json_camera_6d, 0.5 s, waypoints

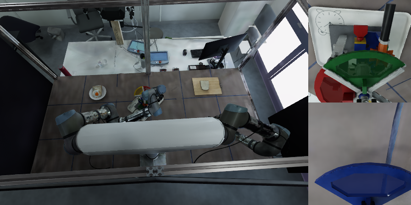R 537 230 1624, -50 40 77, 7 90 -42, 8. L -65 -80 1518, -41 9 91, -58 74 -34, 16. Camera 1651, 0 -42 -91
{"right": {"position": [0.537, 0.230, 1.624], "rotation": [0.865, 0.151, 0.478, 0.074, 0.904, -0.420], "gripper": 0.008}, "left": {"position": [-0.065, -0.080, 1.518], "rotation": [0.704, 0.663, 0.255, -0.578, 0.744, -0.335], "gripper": 0.016}}

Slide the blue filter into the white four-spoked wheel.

{"right": {"position": [0.535, 0.230, 1.624], "rotation": [0.864, 0.153, 0.479, 0.073, 0.904, -0.420], "gripper": 0.000}, "left": {"position": [-0.198, -0.066, 1.406], "rotation": [0.848, 0.524, -0.079, -0.529, 0.845, -0.072], "gripper": 0.016}}
